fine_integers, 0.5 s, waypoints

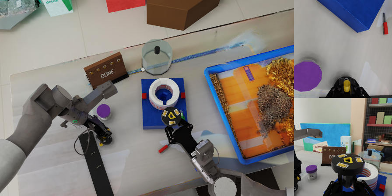R 374 -120 146, 95 30 1, 30 -95 0, 20. L 426 86 51, -26 -41 -87, -88 -26 38, 13. Camera 160 26 985, 34 -11 -93, -31 -95 0
37424,-12001,14557,-20429,-3143,-20625,1991,42556,8579,5082,21636,-15045,343,1270

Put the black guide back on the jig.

37422,-11998,14557,-20430,-3159,-20618,0,41791,-1340,21408,20208,-14053,6764,0
